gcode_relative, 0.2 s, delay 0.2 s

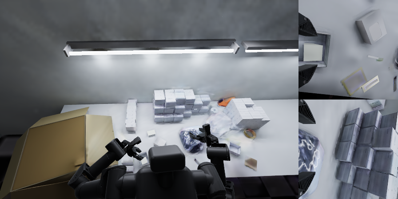R 424 -333 209, 72 27 -64, 35 -94 0, 93. L 264 131 106, -3 -56 -83, -91 -33 25, 60. Camera -90 72 1263, 64 -2 -77, -3 -100 0

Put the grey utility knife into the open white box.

T1 G91 G1 X-26.1 Y-3.7 Z-14.2 A-0.9 B2.7 C1.3 S76.7
T2 G91 G1 X17.2 Y22.2 Z5.6 A0.1 B-2.7 C2.8 S83.8
